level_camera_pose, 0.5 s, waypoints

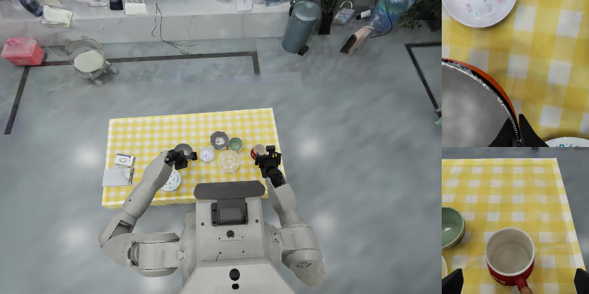R 258 1174 405, -3 59 80, 100 0 4, 89. L -202 1273 382, 25 96 14, 21 9 -97, 6. Camera 1361, 1 94 35, 100 -1 0
R564793351497559580600500504089 L450818345525596514521509403006

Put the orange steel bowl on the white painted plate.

R565793351 L433819317523596516531508405000
